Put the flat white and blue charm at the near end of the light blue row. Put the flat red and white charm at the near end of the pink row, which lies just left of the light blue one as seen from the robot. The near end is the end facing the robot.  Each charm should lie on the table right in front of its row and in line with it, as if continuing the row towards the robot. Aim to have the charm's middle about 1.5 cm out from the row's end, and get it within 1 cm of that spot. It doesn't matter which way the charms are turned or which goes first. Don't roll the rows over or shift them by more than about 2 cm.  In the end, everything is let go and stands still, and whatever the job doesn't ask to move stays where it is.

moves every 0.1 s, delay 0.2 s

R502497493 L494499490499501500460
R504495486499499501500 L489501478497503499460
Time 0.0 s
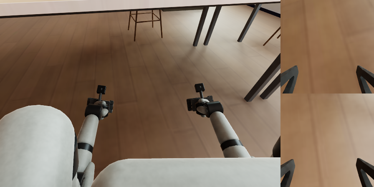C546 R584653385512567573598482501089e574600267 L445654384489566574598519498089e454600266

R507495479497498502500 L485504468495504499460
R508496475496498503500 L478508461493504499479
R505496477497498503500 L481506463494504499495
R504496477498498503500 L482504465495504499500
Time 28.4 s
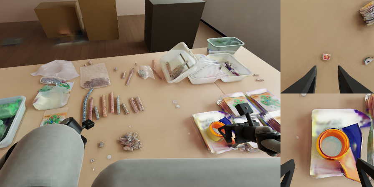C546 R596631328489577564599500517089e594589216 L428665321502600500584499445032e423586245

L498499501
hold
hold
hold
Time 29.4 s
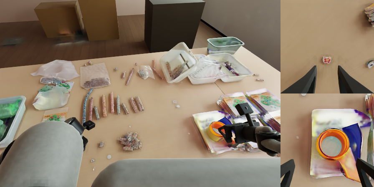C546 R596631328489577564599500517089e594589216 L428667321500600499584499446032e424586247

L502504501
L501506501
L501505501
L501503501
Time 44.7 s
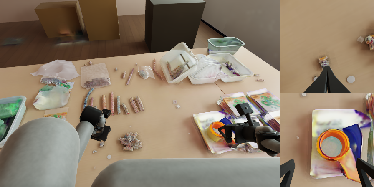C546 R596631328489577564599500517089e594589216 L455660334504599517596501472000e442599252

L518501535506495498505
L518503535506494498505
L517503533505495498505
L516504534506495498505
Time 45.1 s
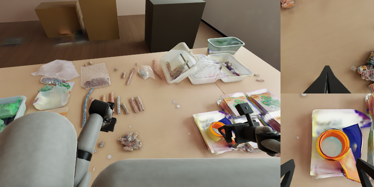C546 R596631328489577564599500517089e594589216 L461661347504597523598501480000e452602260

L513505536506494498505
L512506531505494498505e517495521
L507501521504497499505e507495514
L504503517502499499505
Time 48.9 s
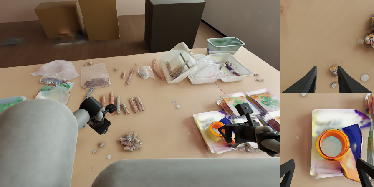C546 R596631328489577564599500517089e594589216 L453656340505599513579505439031e425580264

L488506471494510502500
L487508476495509502500
L490508478496511502500
L490509476496510502500
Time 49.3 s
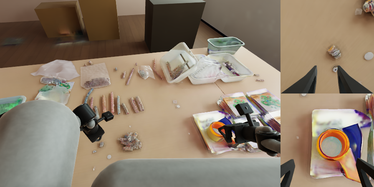C546 R596631328489577564599500517089e594589216 L448658331503600507571503429031e418573261

L494504486498506501500
L497508489498504500500
L500512489497504500500
L499513488497503500500
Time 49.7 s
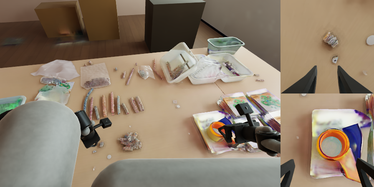C546 R596631328489577564599500517089e594589216 L444660325501600504561503421031e415568259

L498510492497502500500
L500508494498502500500
L500508493498502500500
L501507495499503499500
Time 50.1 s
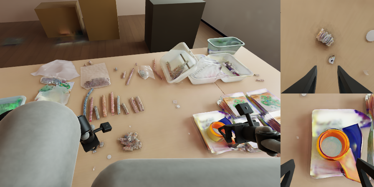C546 R596631328489577564599500517089e594589216 L443664322500600502558501418031e415568259

L500508493498502499500
L500507493
L501505494
L503503496
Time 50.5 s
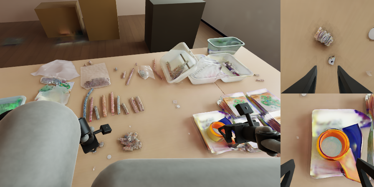C546 R596631328489577564599500517089e594589216 L442666321500600502555501417031e415568259

L503502496
L503502495
L502502495
L502502495
L502502497
L501501498
hold
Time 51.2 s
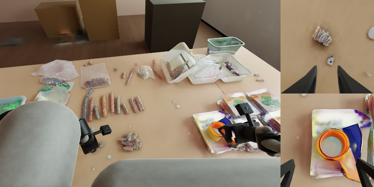C546 R596631328489577564599500517089e594589216 L443667320501600501555500417031e415568259

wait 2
L502502500
L503505499500501500500
L503506499
L503506499
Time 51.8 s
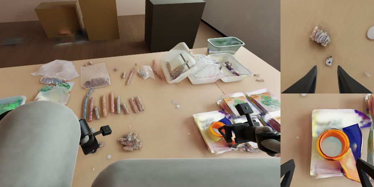C546 R596631328489577564599500517089e594589216 L443668320501600500555500416031e415568259

L502506500
L502506500
L500505500
L500505501
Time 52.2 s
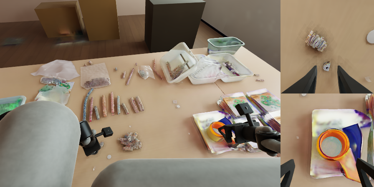C546 R596631328489577564599500517089e594589216 L444670320501600500555500416031e416570259

L500505501
L501504500
L501504500
L499504500
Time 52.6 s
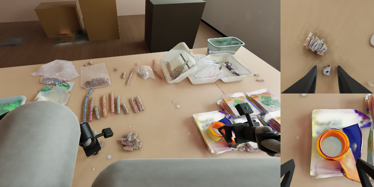C546 R596631328489577564599500517089e594589216 L444672320501600500555500416031e417572259

L500500500
hold
L500499500
L500498499
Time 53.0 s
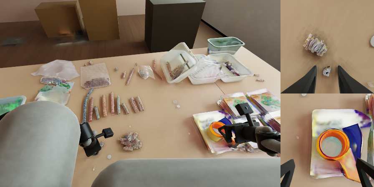C546 R596631328489577564599500517089e594589216 L444673320501600500554500416032e417572259

L499498499
hold
L499498500
L499498501
L497499500
L494499499
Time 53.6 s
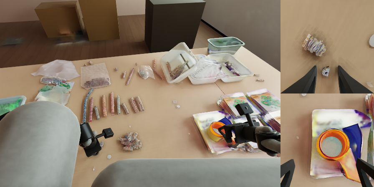C546 R596631328489577564599500517089e594589216 L444673320501600500554499416032e417572259

L495499499
L497499500
hold
hold
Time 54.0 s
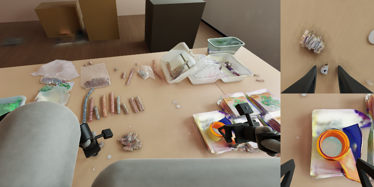C546 R596631328489577564599500517089e594589216 L444673319501600499554499416032e417571258

L499500501500500500474
L499500500500500500474
L499499501500500500488
hold
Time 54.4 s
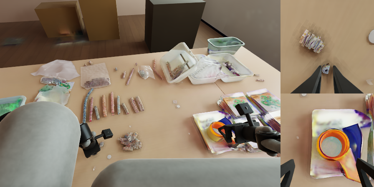C546 R596631328489577564599500517089e594589216 L444673318501600499554499416014e417571258

hold
hold
L500492501
L500485501
L500489501
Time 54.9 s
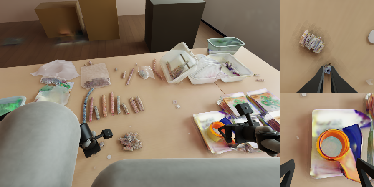C546 R596631328489577564599500517089e594589216 L444672318501600499554499416010e417571258

L498495502
L498498501
L498499500
L498499500
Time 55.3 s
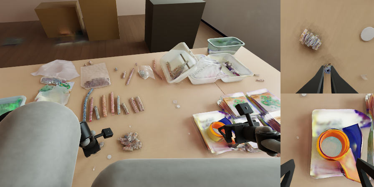C546 R596631328489577564599500517089e594589216 L444670318502600499553498415010e415569258

L498499501
L498499501
L499499501
L499499501
L504486509503492499491
L509474517505485497491
L517477527507485496491
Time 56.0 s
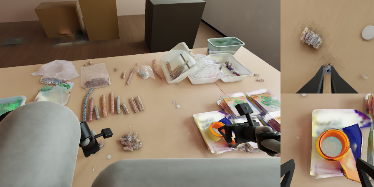C546 R596631328489577564599500517089e594589216 L444669318502600499556498417010e416569258

L519489527506485497491
L519498515503490497491
L517500518503490497491
L515499527505486497491
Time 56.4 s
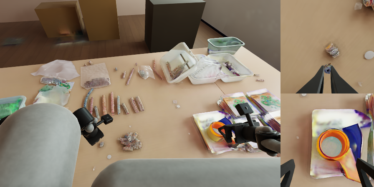C546 R596631328489577564599500517089e594589216 L449660329505600509572503430010e419575259

L516498523504490497491
L519501521504490496491
L516502527504486497491
L516501523504490497491
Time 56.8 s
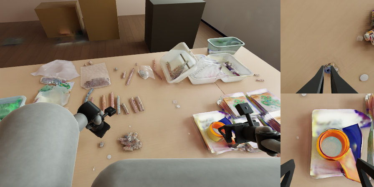C546 R596631328489577564599500517089e594589216 L454659338506599515582503443010e426583261

L518503522504490497491
L514503530506486498491
L514502523504490498491e523511512
L518504522504490497491e524508514
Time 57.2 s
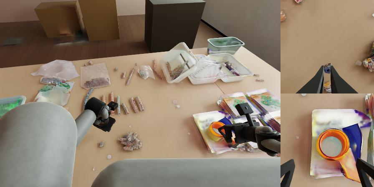C546 R596631328489577564599500517089e594589216 L459660346507598520589503455010e435591264

L513505531505486498491
L515503525505490496491
L516503524505491497491
L508506526505489499491
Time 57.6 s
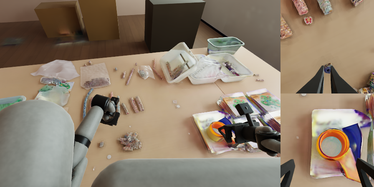C546 R596631328489577564599500517089e594589216 L464663357506596526597501474010e448596270

L511508524504490498491
L510503515503495498491
L504503513503497500491
L501506513
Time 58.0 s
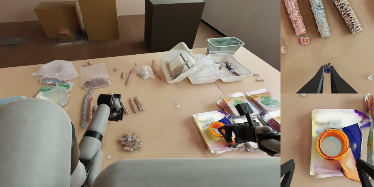C546 R596631328489577564599500517089e594589216 L468666366505595532599499487010e458597275

L501506511
L502503511
L502502511501499499491
L502502509
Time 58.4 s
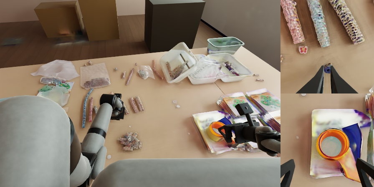C546 R596631328489577564599500517089e594589216 L468668370504594533599500489010e461596278

L503502508
L503503509502500500491e509498505
L503502507e509499504
L504501504
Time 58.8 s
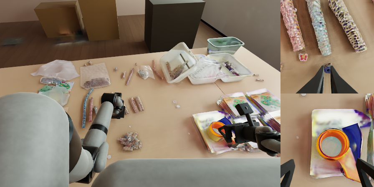C546 R596631328489577564599500517089e594589216 L468670372503594533600500490010e462594282

L504501502
L503500502
L503499502
L503499502
